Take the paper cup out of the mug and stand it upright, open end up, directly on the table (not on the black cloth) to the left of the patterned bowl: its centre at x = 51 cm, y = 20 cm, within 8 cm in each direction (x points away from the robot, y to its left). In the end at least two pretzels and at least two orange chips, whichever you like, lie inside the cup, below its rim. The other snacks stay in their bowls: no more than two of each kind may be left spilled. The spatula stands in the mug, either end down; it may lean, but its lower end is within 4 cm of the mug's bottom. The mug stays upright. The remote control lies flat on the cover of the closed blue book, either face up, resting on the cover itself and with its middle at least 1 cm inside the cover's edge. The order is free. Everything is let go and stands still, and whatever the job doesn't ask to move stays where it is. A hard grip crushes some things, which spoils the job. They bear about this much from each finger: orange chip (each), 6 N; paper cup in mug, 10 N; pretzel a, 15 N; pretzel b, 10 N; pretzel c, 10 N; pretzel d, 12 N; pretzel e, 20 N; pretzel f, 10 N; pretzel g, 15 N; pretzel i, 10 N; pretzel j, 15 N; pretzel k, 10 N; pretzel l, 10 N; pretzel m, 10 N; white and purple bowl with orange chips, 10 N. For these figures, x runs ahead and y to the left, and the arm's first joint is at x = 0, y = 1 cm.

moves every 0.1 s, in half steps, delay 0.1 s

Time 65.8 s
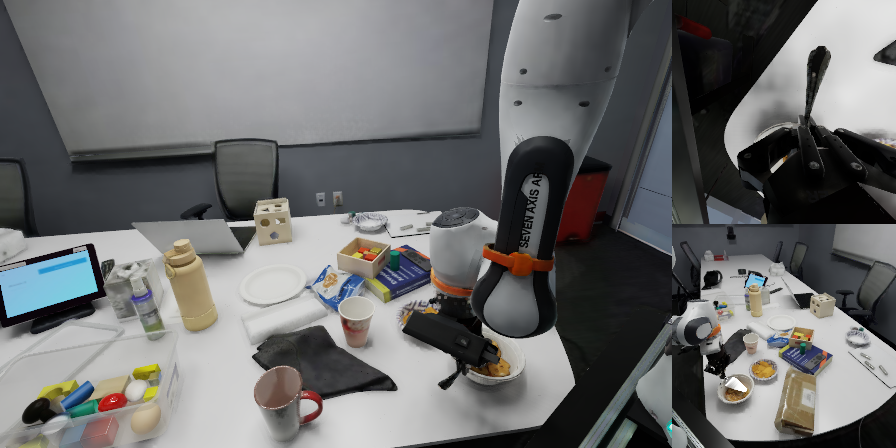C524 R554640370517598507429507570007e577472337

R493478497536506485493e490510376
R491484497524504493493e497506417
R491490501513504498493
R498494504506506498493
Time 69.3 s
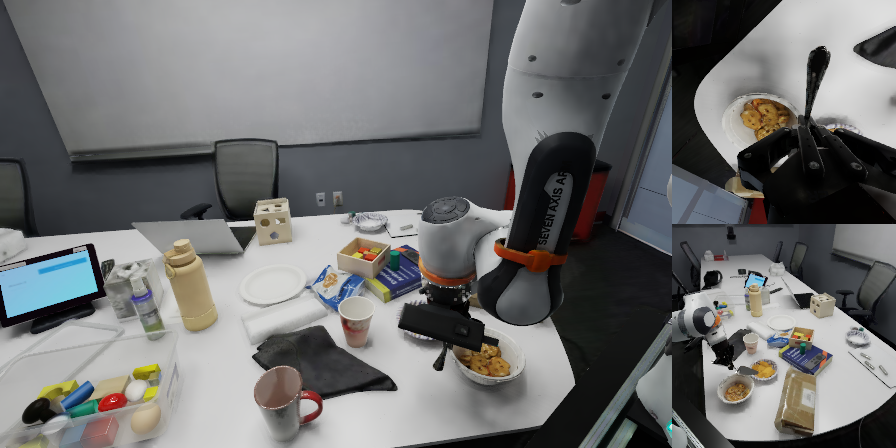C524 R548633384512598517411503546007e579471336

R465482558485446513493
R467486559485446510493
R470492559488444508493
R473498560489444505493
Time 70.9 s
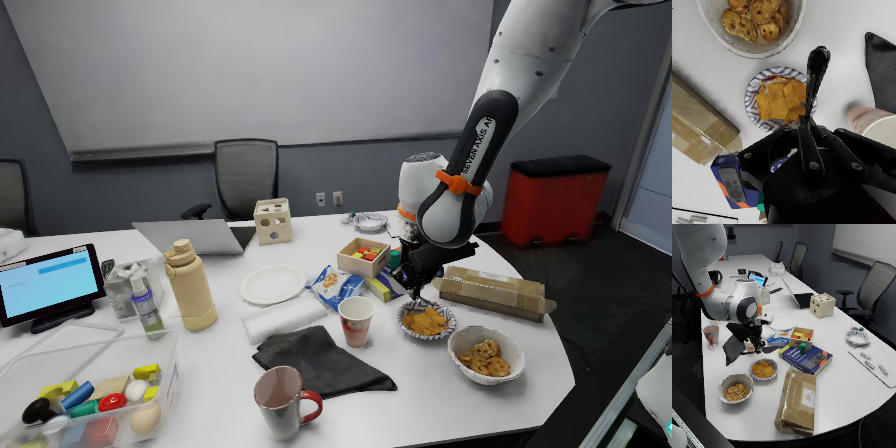C524 R538627415500600504407502464007e590473364

R486522507491484501493
R485524506491484501493
R485524506491484501493
R484524501492488503493
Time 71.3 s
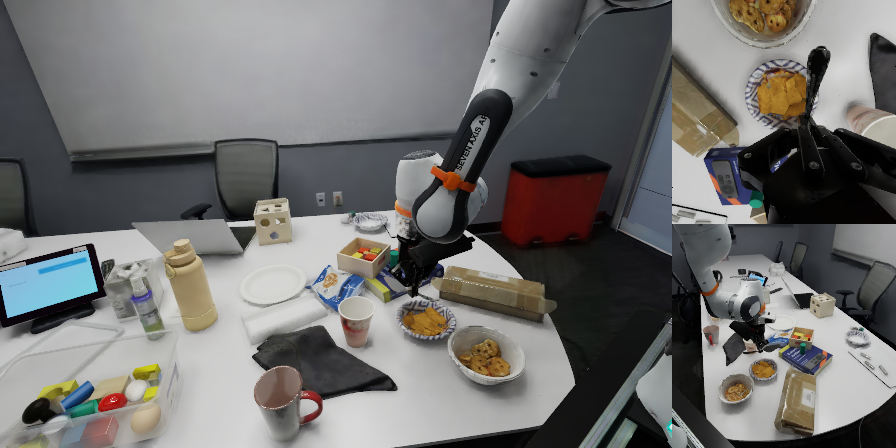C524 R538627418501600503409502458007e590473366

R485524496494492502493
R487524492494496502493
R489522488494496502493
R489522488494496502493
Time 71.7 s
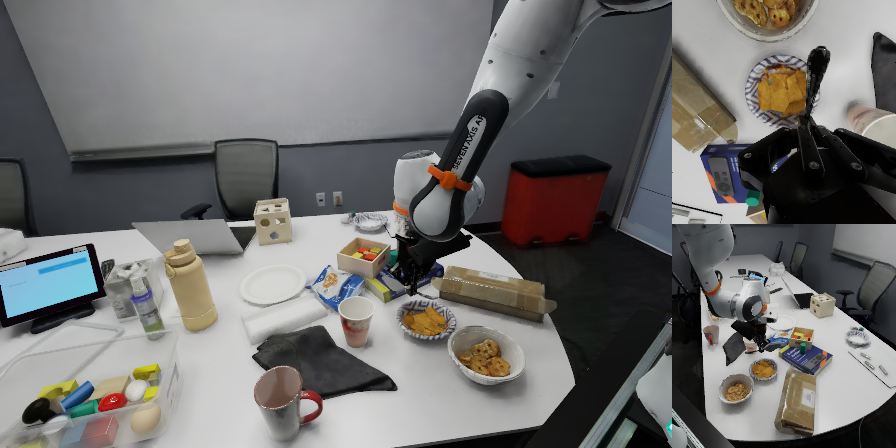C524 R537628419501600502410502456007e590474367

R489522488494496502493
R489522488494496502493
R489522488495496503493
R489522488495496503493
R489520491495498503493
R491516494
R491514497
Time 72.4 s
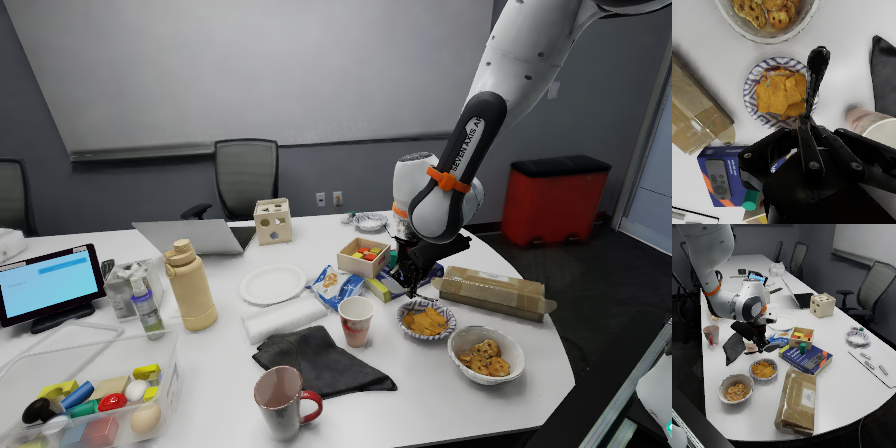C524 R537629418501600501411502455007e590474367

R492514496
R492514496
R491514494
R491514494
R491512494
R492512496
R492514496
R494514495
R494514495
R493514493
R493514493
R493512493
R493512493
R499510491494496502493
R507508488492494498493
R527498479487486495493
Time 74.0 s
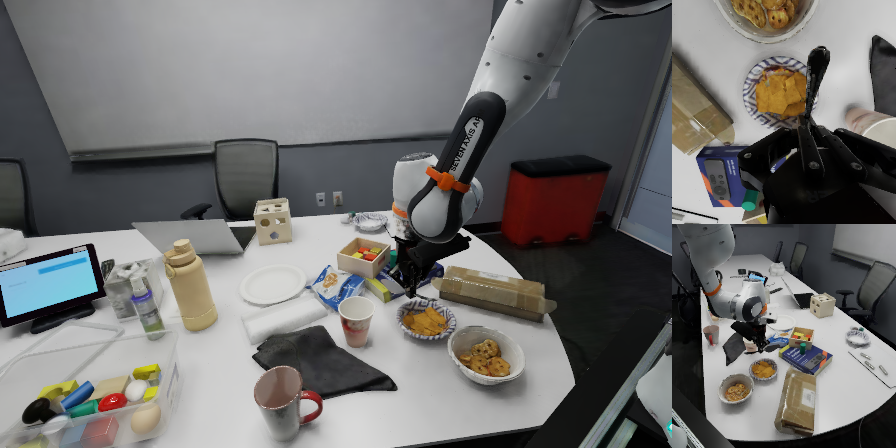C524 R537629418502600500411502454007e590474368

R542490473480482492493
R561478465475476488493
R573466462471472486493
R553470468479478490493
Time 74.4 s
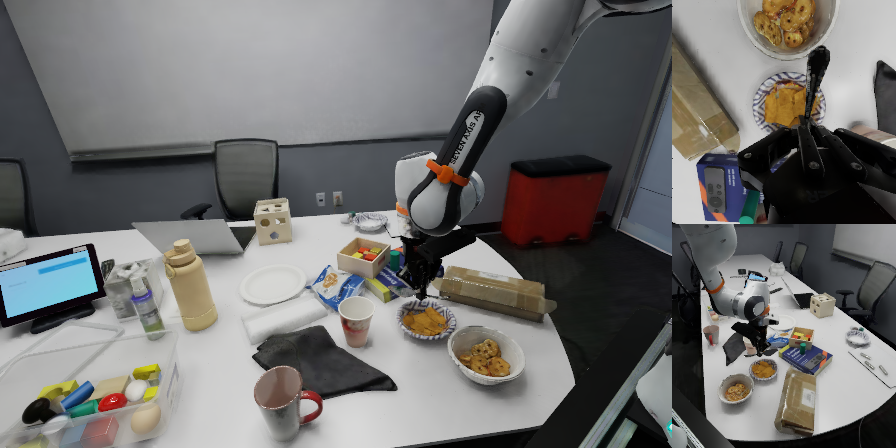C524 R546628415510599490416503445007e593473368

R556466464477476491493
R560466456476474490493
R548474460480480492493
R552472462477478491493
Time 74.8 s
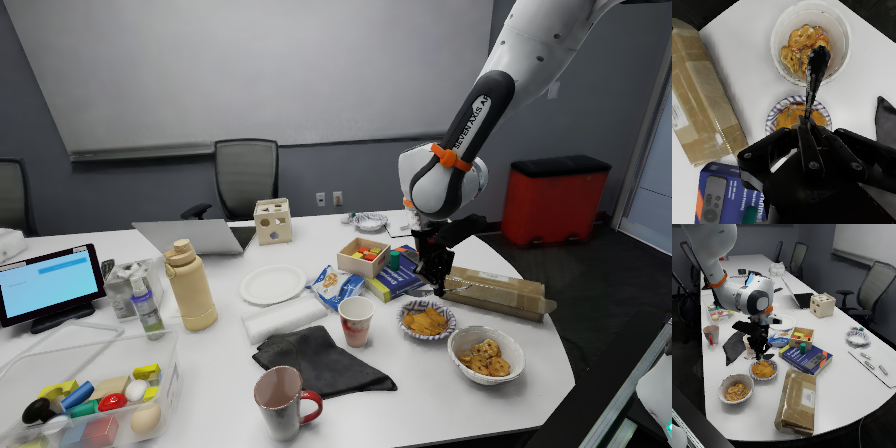C524 R555623411519596481423503436007e596471366

R562472460475474488493
R568472461470472484493
R568474468469470480493
R563478479470470477493
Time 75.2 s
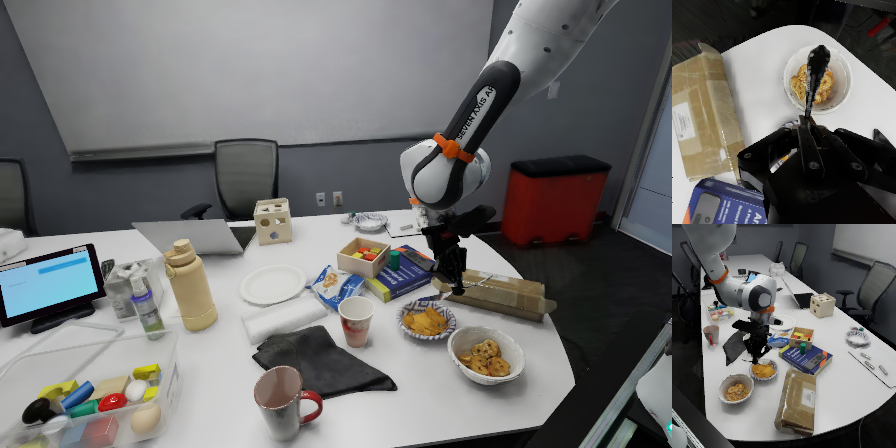C524 R565619406530591471432499427007e598470365

R554486487471472479493
R535496495478478486493
R528514498479482483493
R524524500478482481493
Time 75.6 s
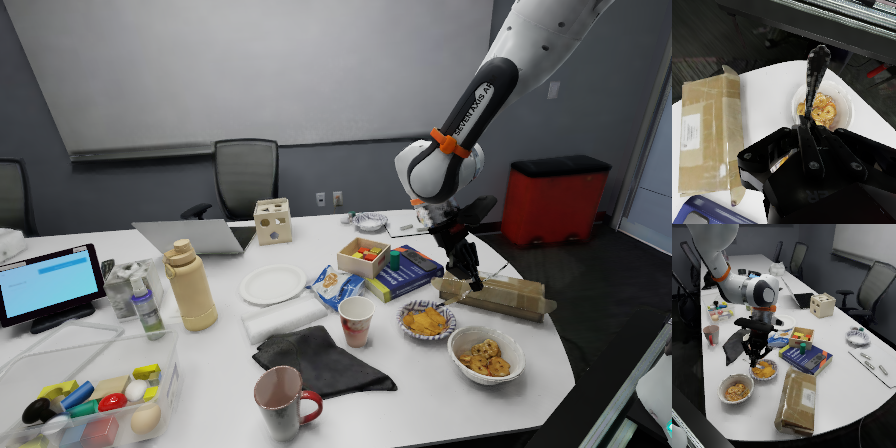C524 R573615403543583465440497420007e597471367

R516528501481486484493
R504534502485490489493
R498536504488492489493
R497534502489492491493
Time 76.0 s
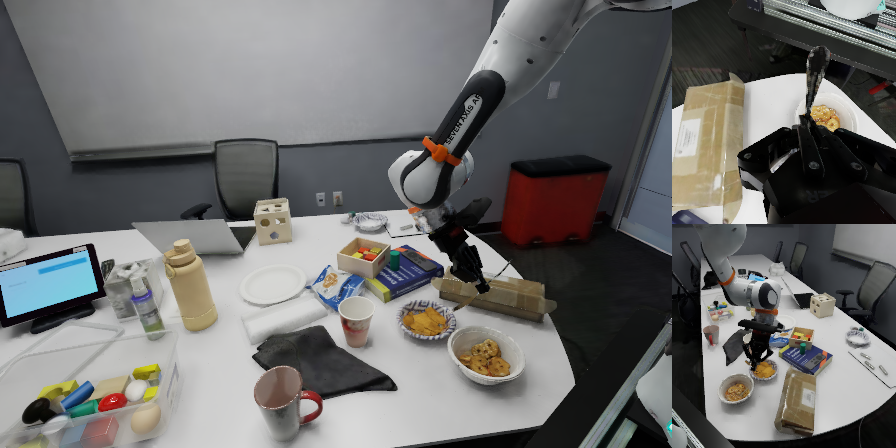C524 R576617403551577461444495417007e594474371

R495534503492494491493
R495534503492494491493
R493534505493496493493
R493528505494496495493
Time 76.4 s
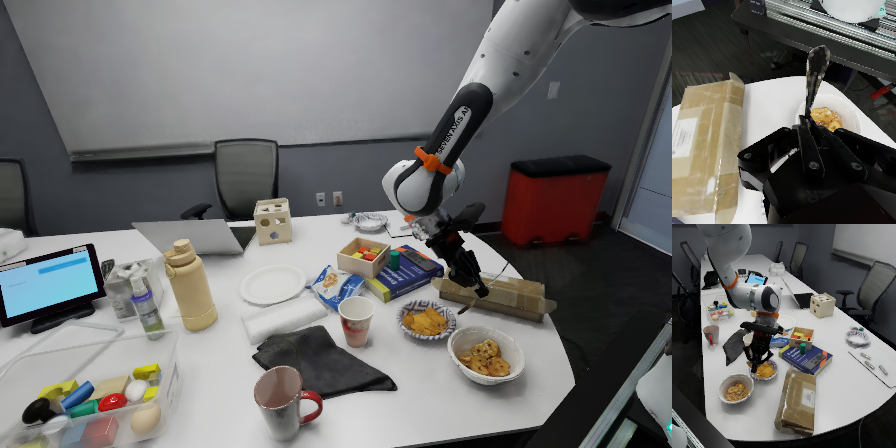C524 R576620403555573459445495417007e592478374

R494522502
R496518501
R496514501
R497512499
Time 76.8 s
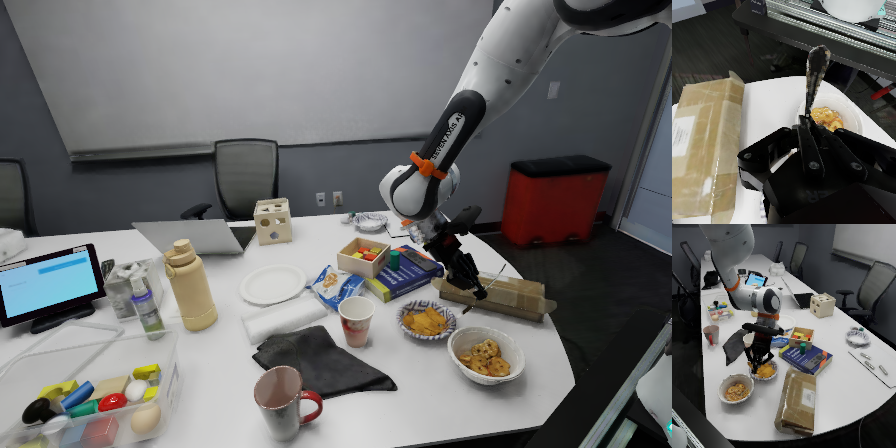C524 R575621404556572458445494417007e590480376

R497512499
R497514499
R499514498
R499514498
R499514498
R499514498
R499514498
R497512499
R497510499
R497506502
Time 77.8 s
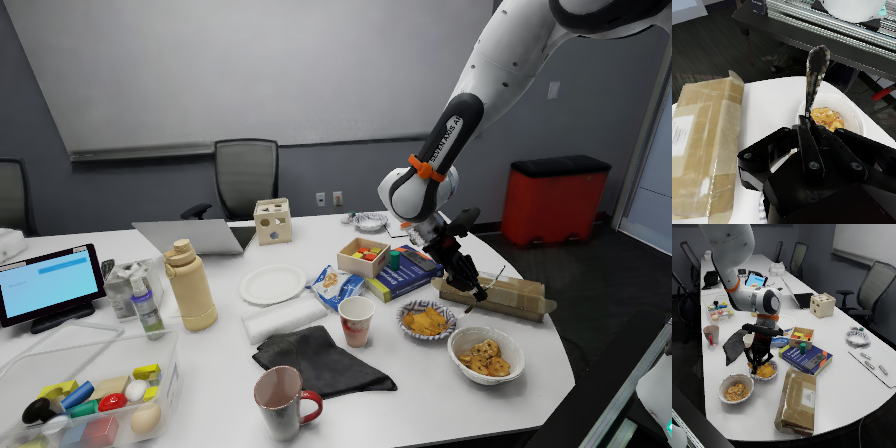C524 R575622403557571459446494416007e589481376

R499504503
R499502503
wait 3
R498504504503498501493
R496508505
R491514508505496497493
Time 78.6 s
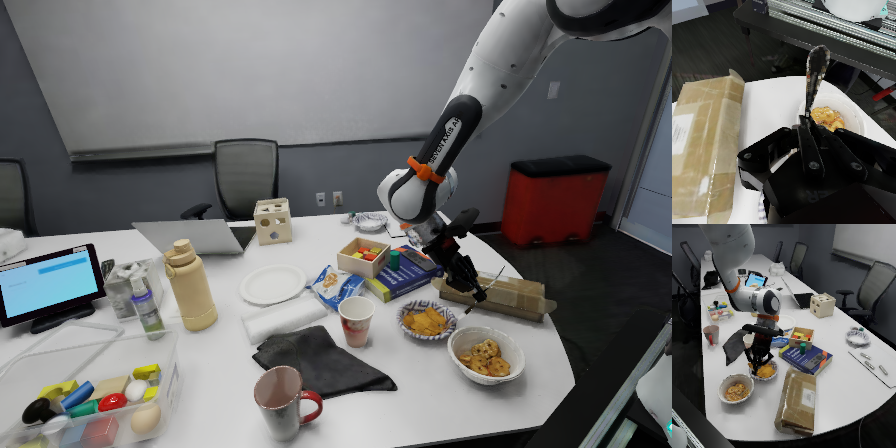C524 R575623404557571459446494416007e588481377

R486522512507496495493
R482528512505498497493
R480532514506500498493
R486534512509502503493
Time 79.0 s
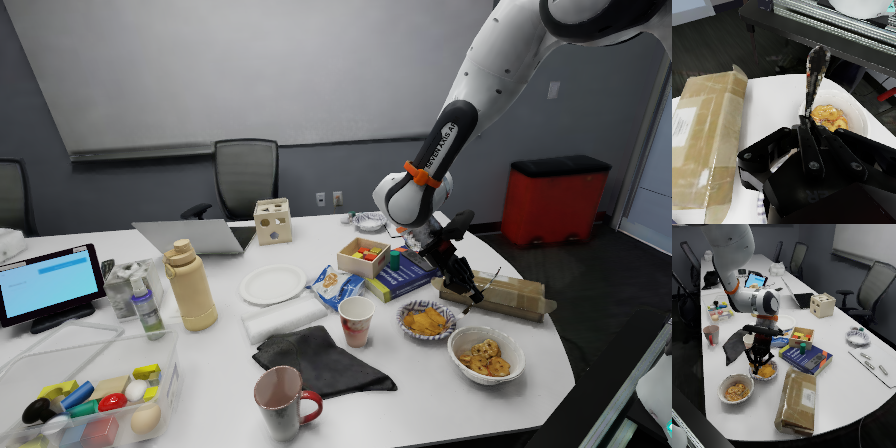C524 R573625405559571461449495414007e587483377

R491534511511504509493
R497534507516504520493
R506532501522506529493
R513530491524504535493
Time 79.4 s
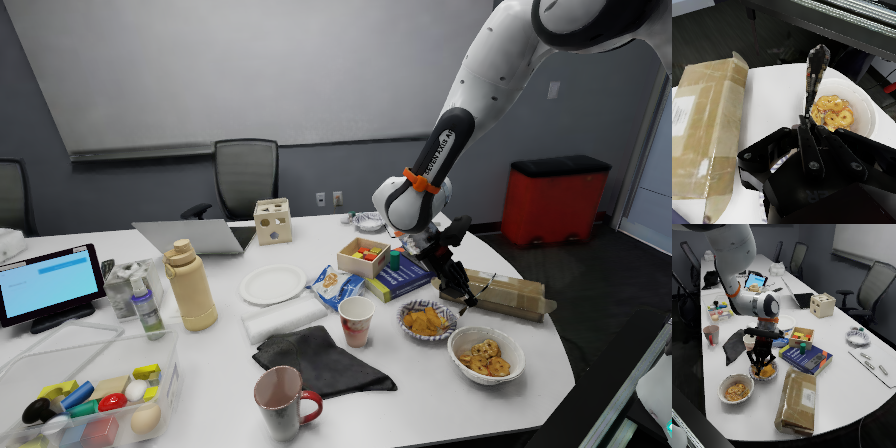C524 R572630408555576465450496414007e587483378

R518526488526504541493
R520524486527504542493
R520518486524502542493
R515512487522502539493
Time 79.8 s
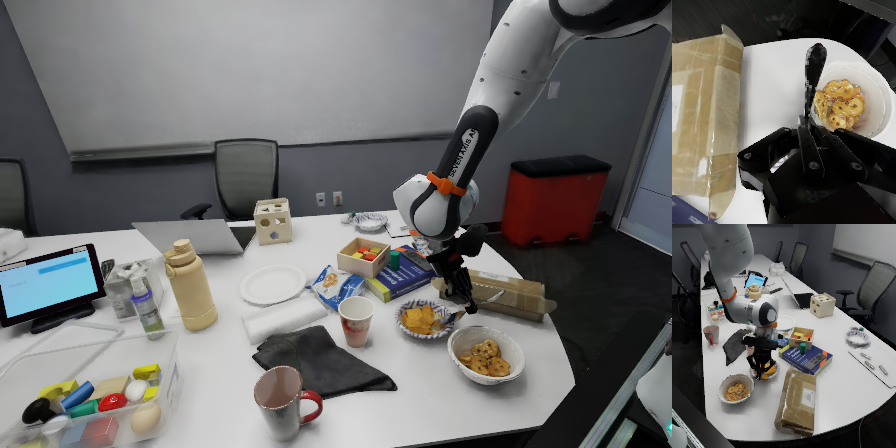C524 R573637408539588474449497414007e591479376

R509508492521502534493
R501504497519502531493
R495504503518500529493
R493504507516500528493
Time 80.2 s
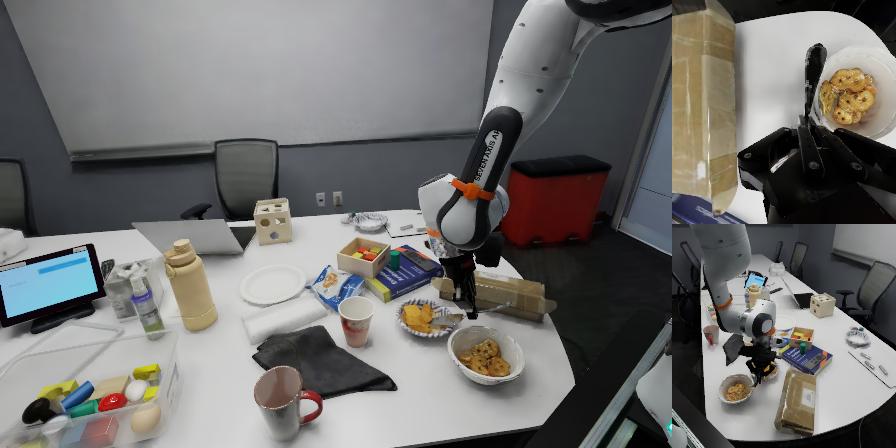C524 R572640409525595481449496414007e595477376

R491504508516502528493
R491506508516502528493
R490508510516502528493
R491510508515502526493
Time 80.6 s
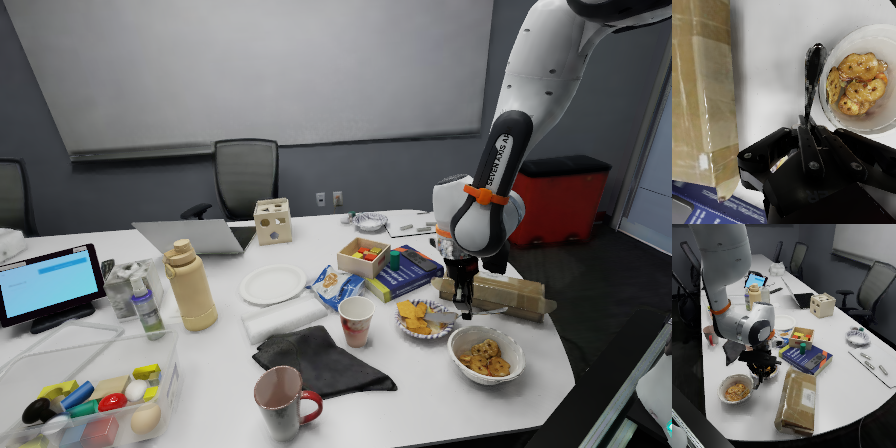C524 R570642411513599489450497413007e596477377

R493510507515502526493
R497502507519500528493
R502494503524500527493
R507482500526500528493
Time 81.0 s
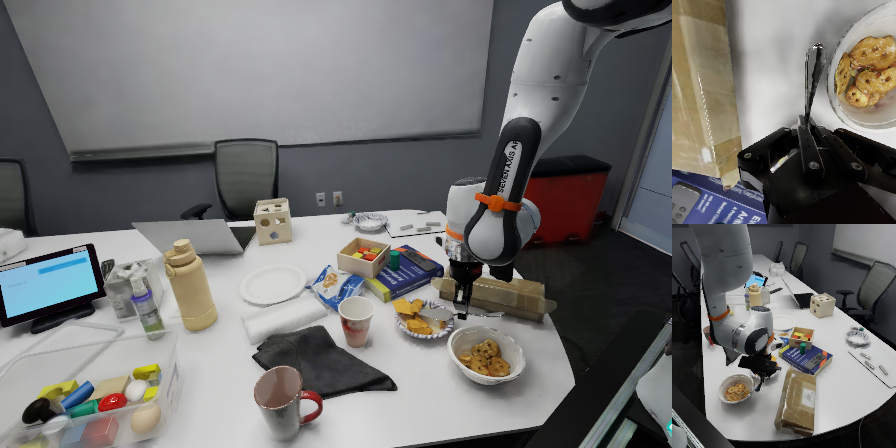C524 R569644414501600498451499413007e597478378

R509472496525500526493
R508468490520500522493
R507468488515500519493
R505472489509500513493
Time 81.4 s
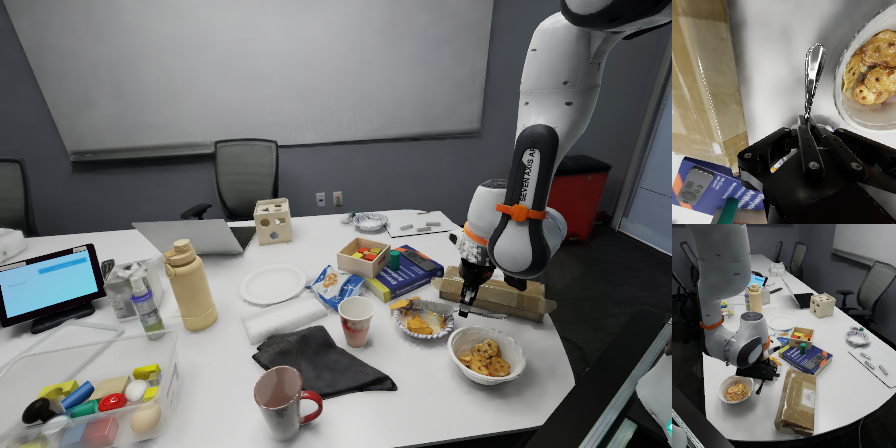C524 R569642414490599508451502413007e598478379

R504476492506502508493
R504478495505502507493
R504478495505502507493
R504478495503502505493
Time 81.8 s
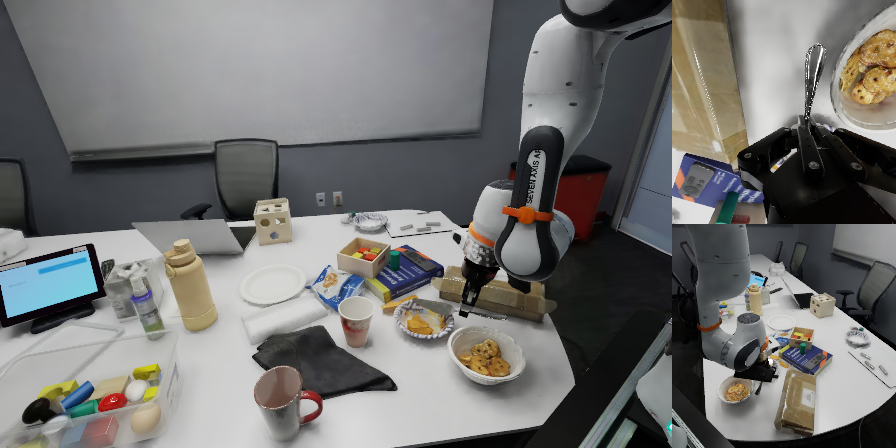C524 R569642414488599509452502413007e598478379

R505480494503502505493
R505480494503502505493
R505480494503502505493
R505480494503502505493
R505480494503502505493
R505480494503502505493
R508480494
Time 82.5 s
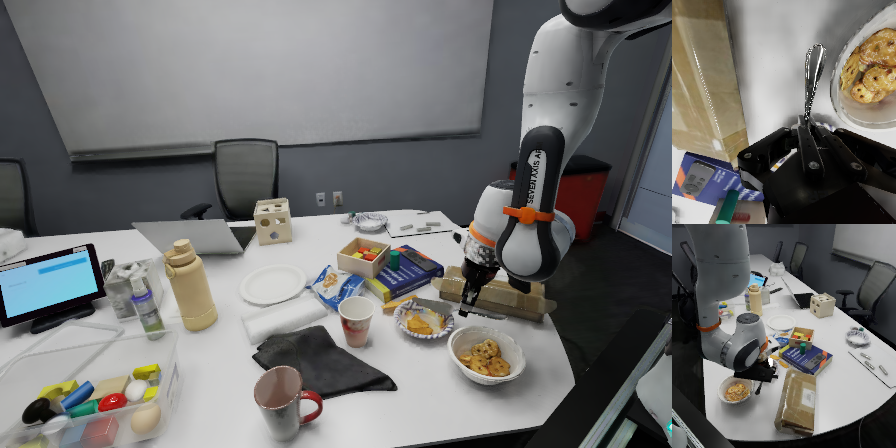C524 R569641414487599510451503413007e599478379

R507484495
R503488498
R500494500
R498496501
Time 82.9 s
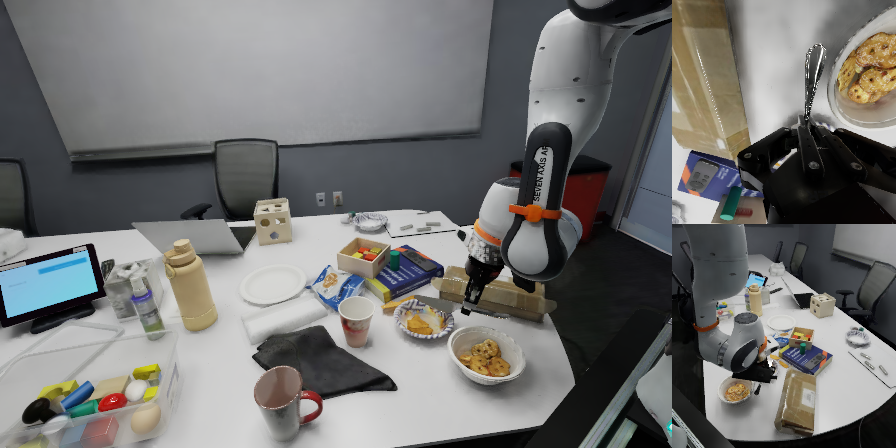C524 R570640413486598511451503413007e600477378

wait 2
R489492502501504502493
R481486504499508503493
R458470507498520504493
R435458508496530505493
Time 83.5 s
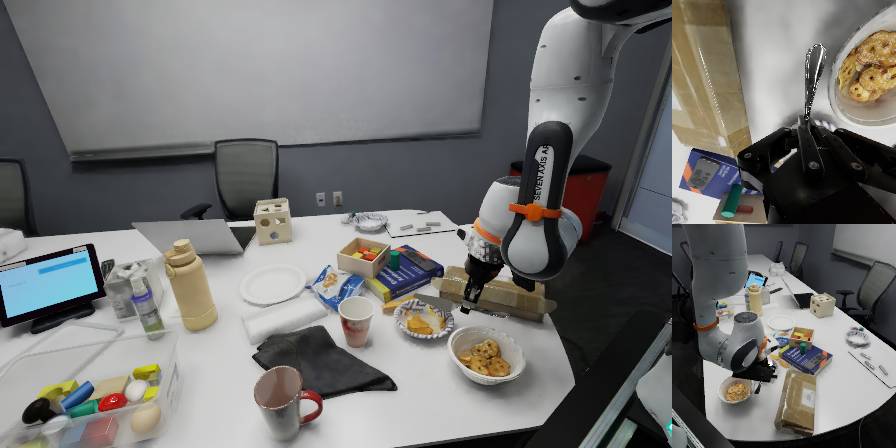C524 R568638414485598512449503414007e600476376

R419454512495538503493
R409454519497540502493
R416464519496536501493
R411474519496536501493
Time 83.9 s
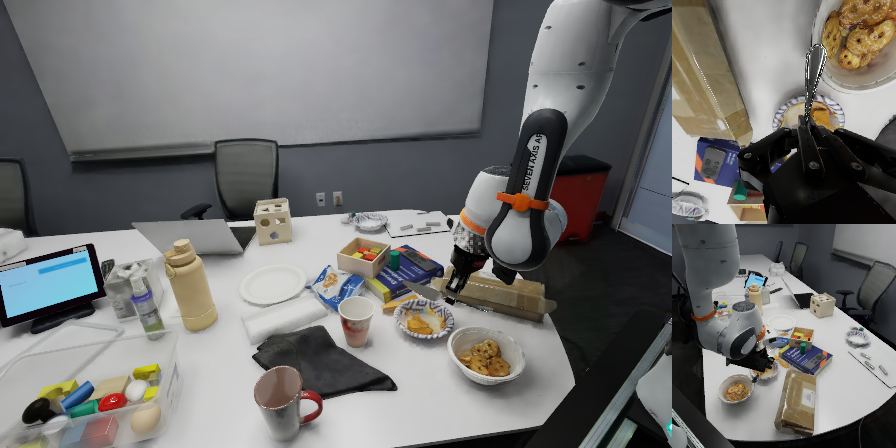C524 R558631416484598514436501423007e598473371

R409484523494536499493
R417490523494534499493
R412494527496534498493
R413496528496536498493
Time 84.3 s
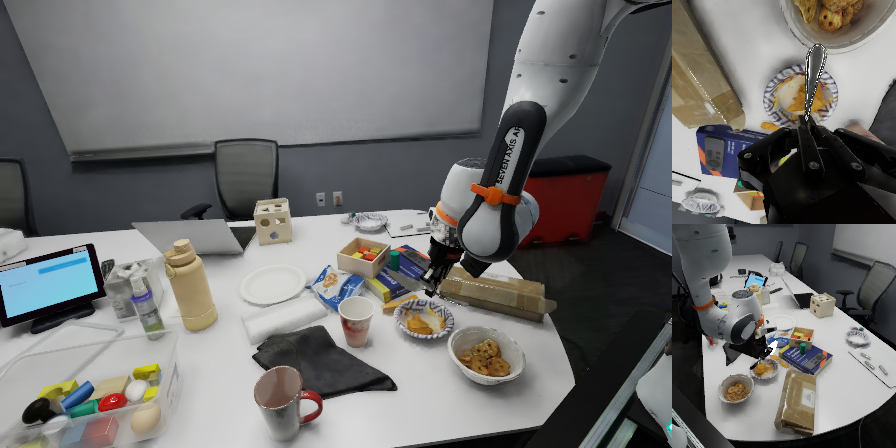C524 R546628419485598516426500433007e594472367

R416502529496534498493
R436508520496526498493
R445516518495522496493
R454518517495522496493
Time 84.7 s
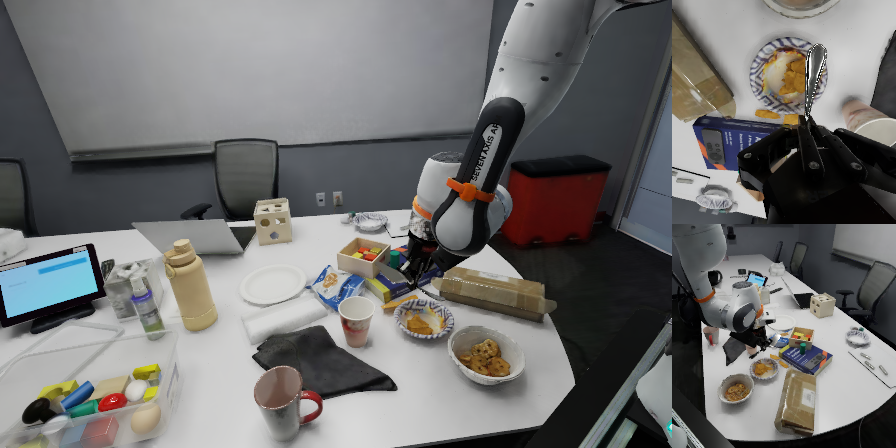C524 R537625422487598518419499442007e589472363

R454518517495520496493
R454518514495518496493
R459518511495516496493
R462520509496516498493
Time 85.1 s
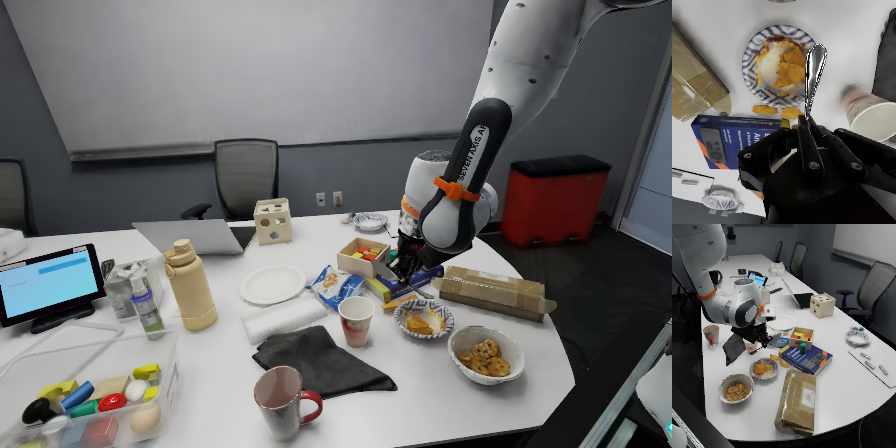C524 R532624425488598518415499447007e586474363

R466520507496514498493
R467520505496514498493
R467518505495514496493
R469518504495512496493
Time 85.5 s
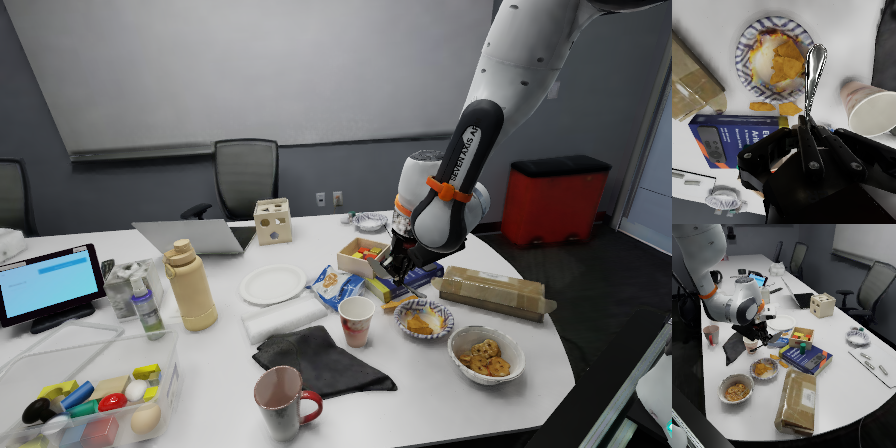C524 R529624426488598518413499450007e585474363

R475518503495510496493
R480520499496510498493
R484520499496508498493
R486520497495508496493
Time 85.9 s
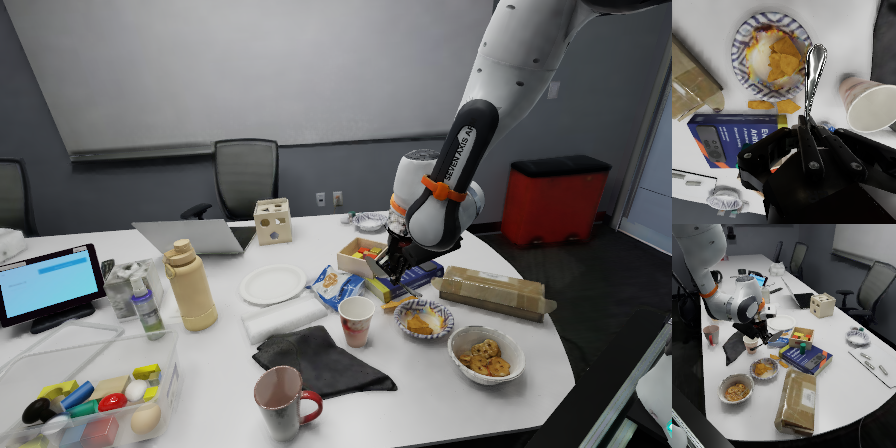C524 R528624427489598518412499452007e584475363

R484520499496506498493
R484520499496506498493
R483520497496506498493
R483520497496506498493
R484520499496506498493
R484518499496506498493
R483518497496506498493
R483518497496506498493
R483520497496506498493
R483520497496506498493
R483520497496506498493
R483518497496506498493
R483518497496506498493
R486518497498506497493
R489516498498506497493
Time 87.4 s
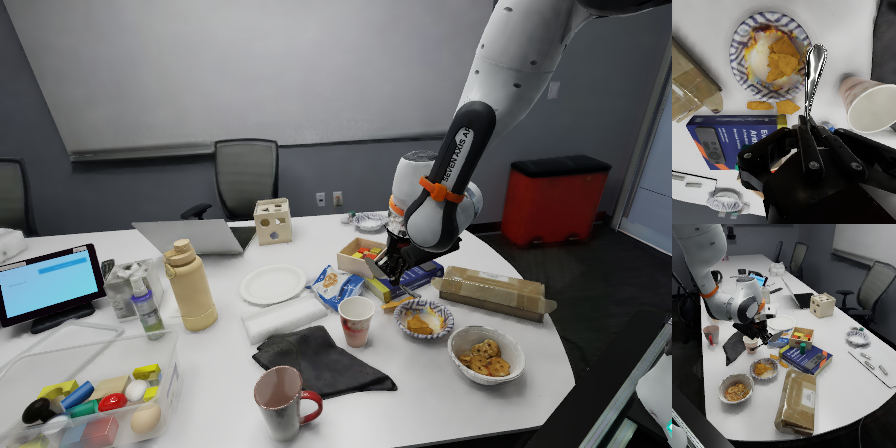C524 R527625427489598518412499452007e583475363

R491514497498506497493
R492512498498504497493
R492510498
R492510498
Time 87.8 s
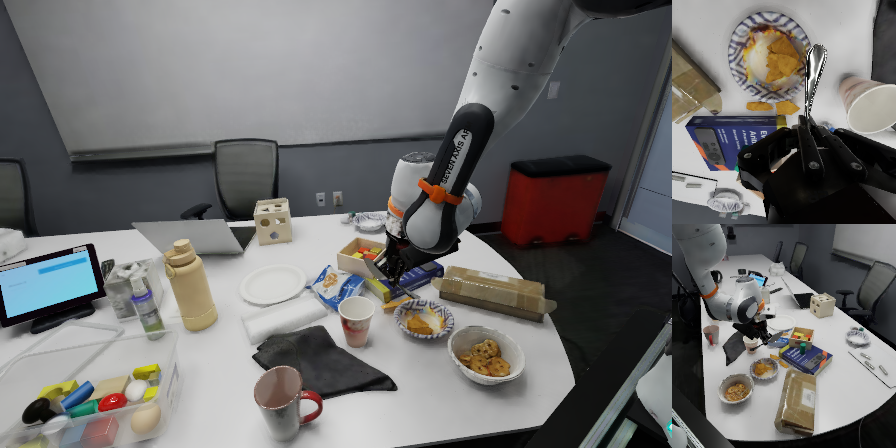C524 R527625427490598518412499453007e583476363

R492510498
R492510498
R499510498498500497493
R504508499497496495493
R523502501495486493493
R540496502493474490493
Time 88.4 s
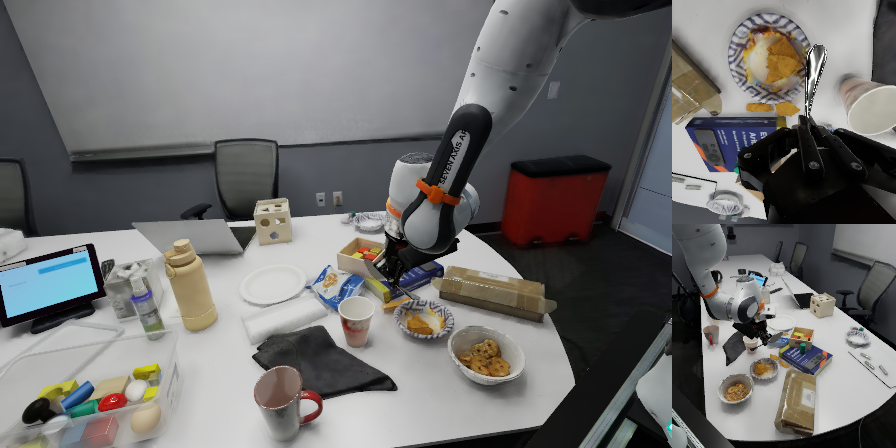C524 R527626426491598517412500452007e583476363

R559488505494462487493
R571480505493454486493
R576472501491450484493
R579466495491448484493
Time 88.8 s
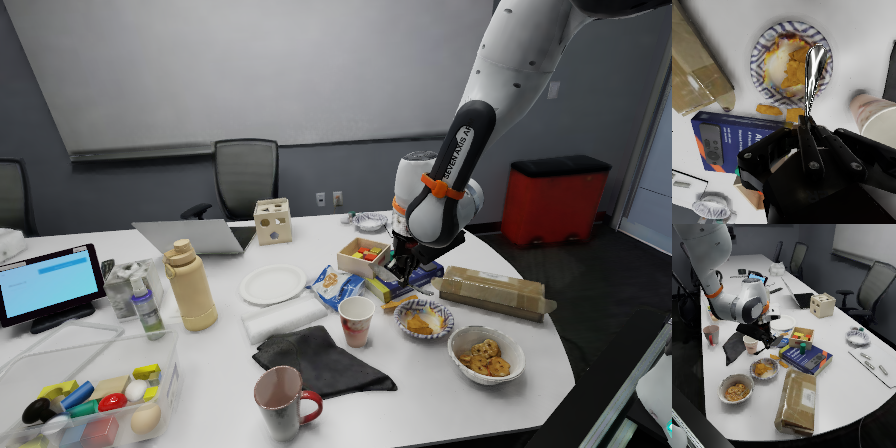C524 R536627429497599512423505437007e586475365

R581466488491446484493
R582466485490446485493
R581468483491446484493
R579468485491446484493
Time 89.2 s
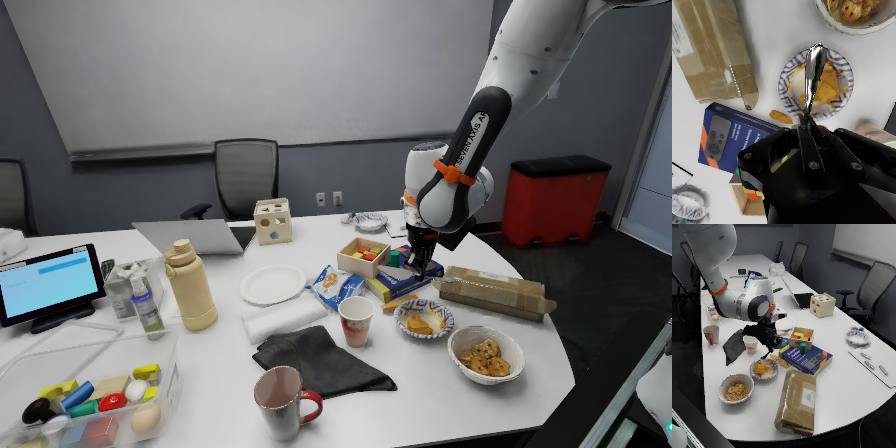C524 R548624430503600508441508420007e592472366

R571472487493446483493
R564474488493446483493
R555478489495448482493
R552482491496448481493
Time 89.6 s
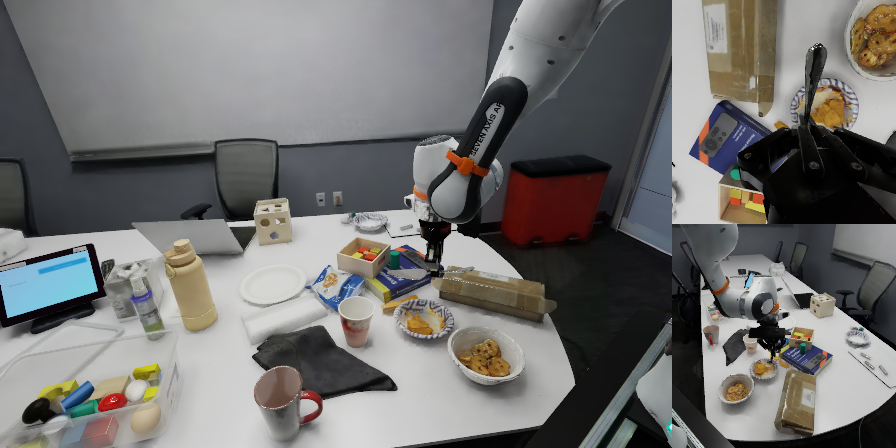C524 R557622430511599506463510407007e596470365

R549484493497448478493
R548486496497448478493
R548486499499450477493
R546484500499450477493
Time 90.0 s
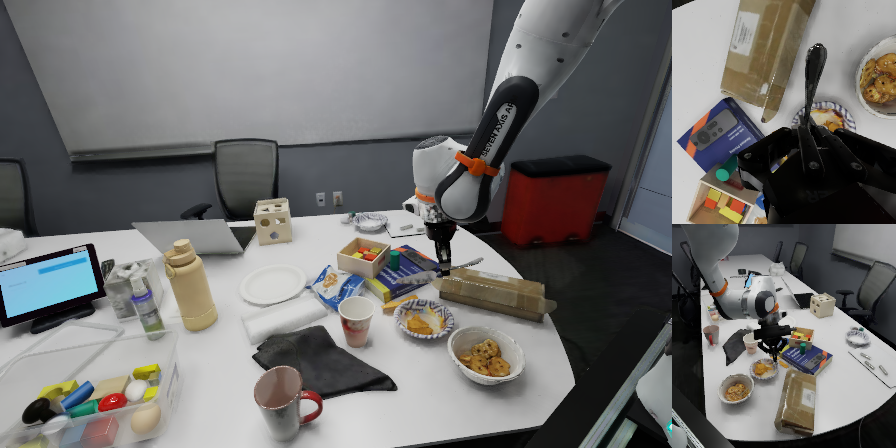C524 R563622430521597508488511401007e596470365

R544484501499448477493
R542484501497448478493
R539484497499450477493
R537484494499452474493
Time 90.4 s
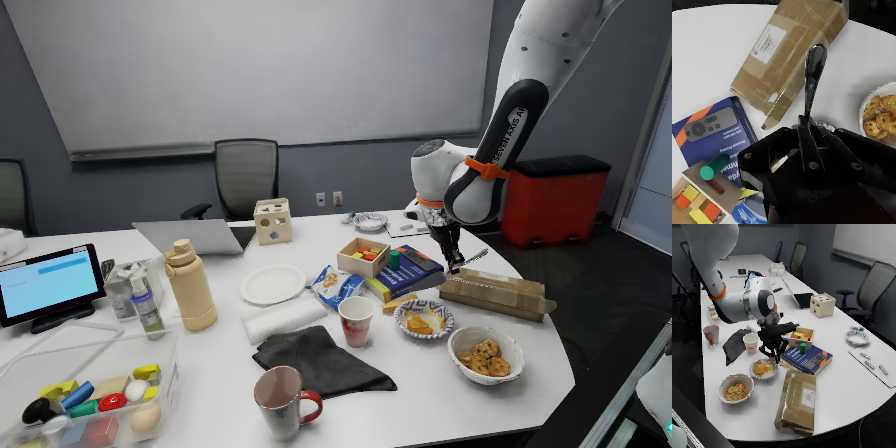C524 R569621432530594514512510401007e596470364

R531484486501456470493
R524484479505458468493
R515484473508462466493
R512486468512466465493
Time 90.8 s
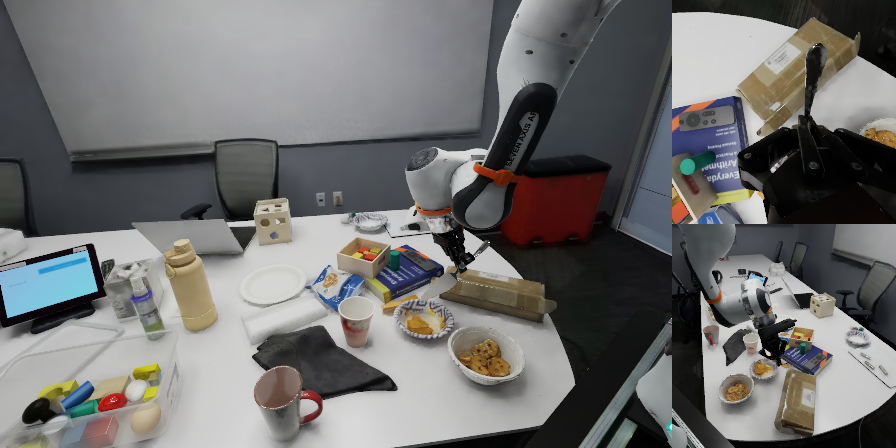C524 R573620431542588523535508406007e594470362

R507498468513472467493
R504510471514476471493
R504514481509486482493
R504522488505492487493
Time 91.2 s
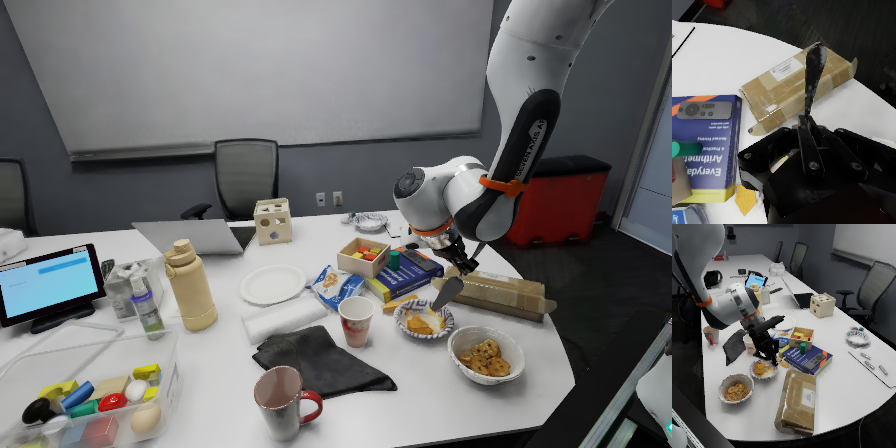C524 R573620427551579534547507412007e590471360

R504522495504496492493
R501522502504496492493
R497522502505496494493
R495520503505496494493
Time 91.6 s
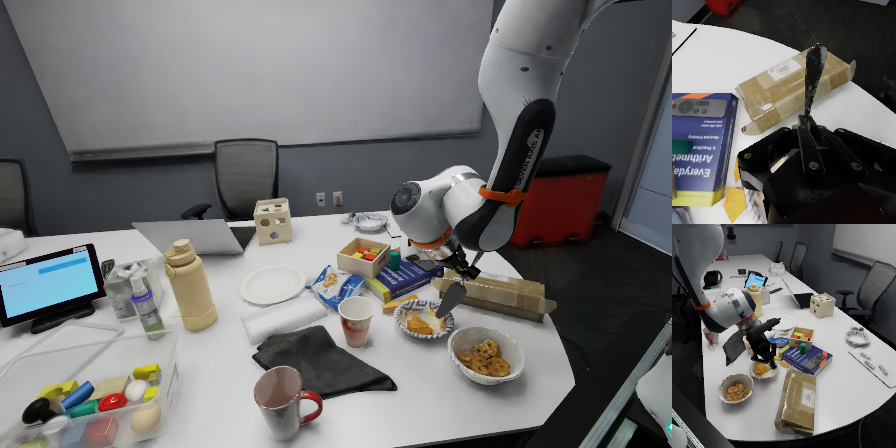C524 R574622426554576535549506413007e587472360

R494520502504498495493
R494522502504498495493
R494518502
R495514503e493510512
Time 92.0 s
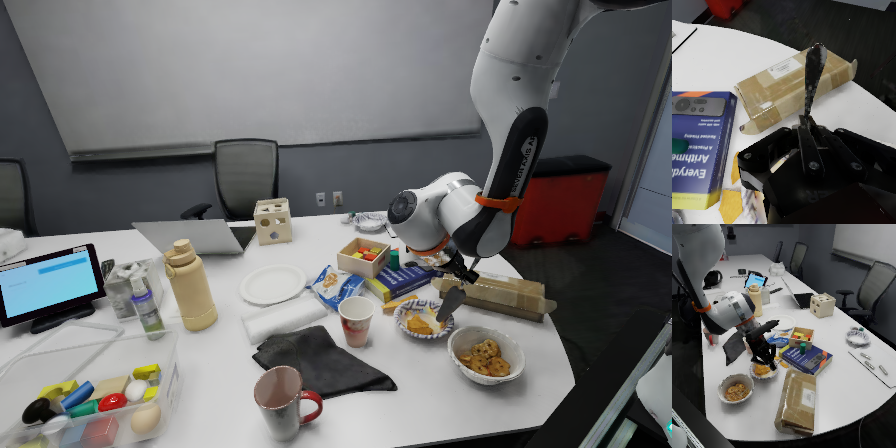C524 R574625425556575536549505413007e584474361

R497508502e498506511
R497506502
R496504501
R496504501
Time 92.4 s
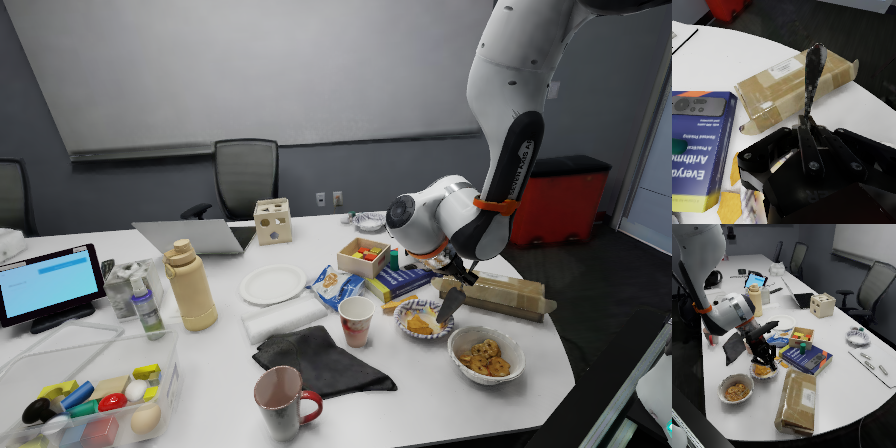C524 R574625426556574537550506413007e583475362

R494504499
R496506498
R496506498
R496506498
R496506498
R496506498
R499504498
hold
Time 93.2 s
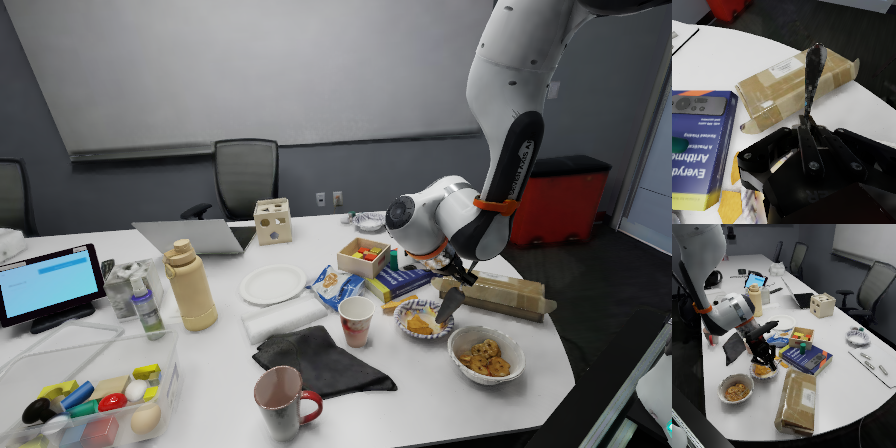C524 R573626426556574537550506414007e583475362

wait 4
R497504499
R497506499
R496512498
R496518498
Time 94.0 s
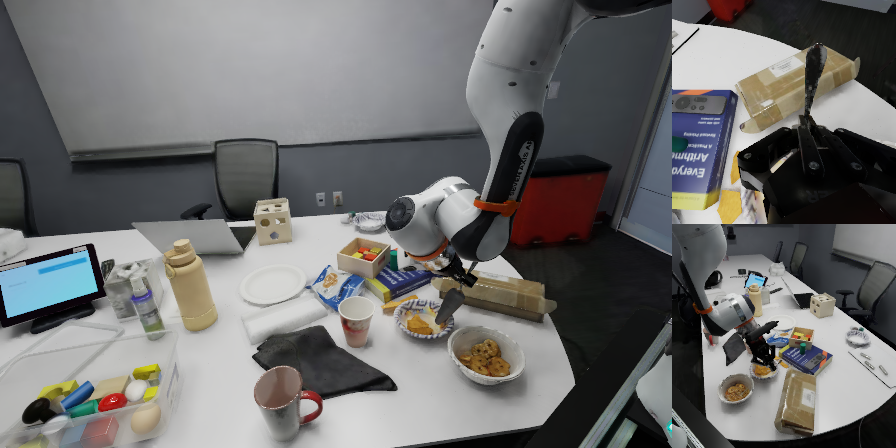C524 R573626426556574538550506414007e583476363

R494524499499500506493
R494528499497500509493
R492532498491500518493
R493534500488500525493
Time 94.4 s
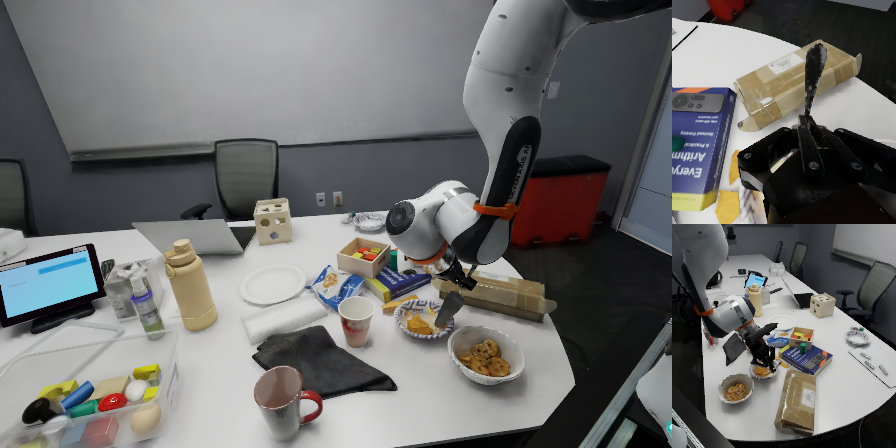C524 R573629425554575537550507413007e583477365

R496534501486500529493
R499532498483498531493
R500532493481498532493
R502530492481496532493
